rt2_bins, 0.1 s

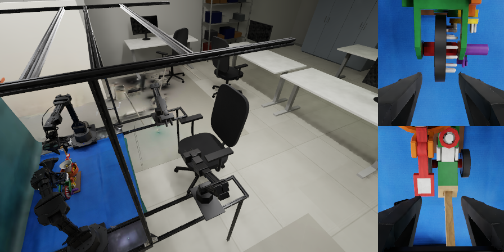R 76 -111 244, 3 7 -100, 100 -2 3, 38. L 99 130 200, -1 -26 -96, -100 3 0, 34. Camera -346 1033 1182, -32 -70 -63, -91 42 0

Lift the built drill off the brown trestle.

0 126 133 129 134 128 128 107 128 128 128 128 128 128 120
